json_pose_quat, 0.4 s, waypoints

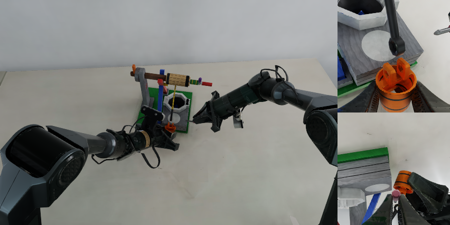R 388 -89 94, 0 72 -69, -96 20 20, 8. L 371 7 46, 51 -59 -63, -62 -75 21, 36. Camera -2 27 714, 56 -3 -83, -5 -100 0
{"right": {"position": [0.388, -0.089, 0.094], "rotation": [0.236, -0.549, 0.737, 0.315], "gripper": 0.008}, "left": {"position": [0.371, 0.007, 0.046], "rotation": [0.231, 0.863, -0.264, 0.364], "gripper": 0.036}}

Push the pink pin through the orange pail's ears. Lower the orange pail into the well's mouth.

{"right": {"position": [0.387, -0.072, 0.099], "rotation": [0.236, -0.552, 0.732, 0.323], "gripper": 0.000}, "left": {"rotation": [0.231, 0.864, -0.263, 0.363], "gripper": 0.024}}
